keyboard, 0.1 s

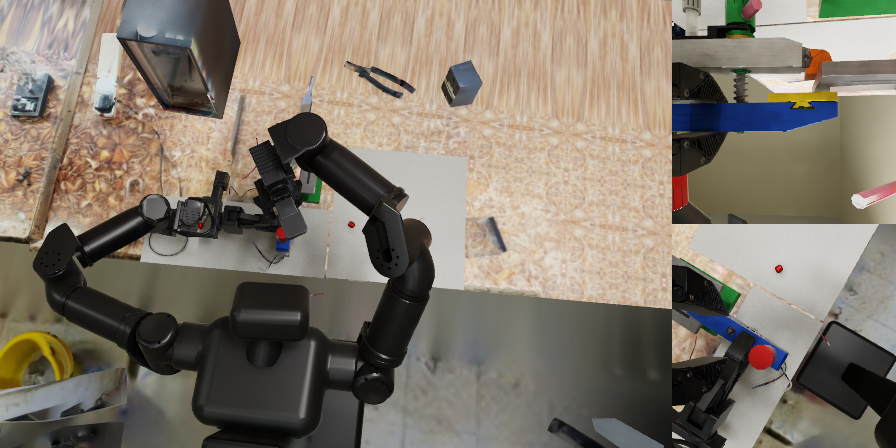R -122 1175 376, 0 100 0, -92 0 -40, 43. L -126 1297 372, 100 2 -9, 2 -100 -1, 26. Camera 1445, 0 96 28, 100 0 0

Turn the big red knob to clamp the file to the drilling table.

L> w1 x26
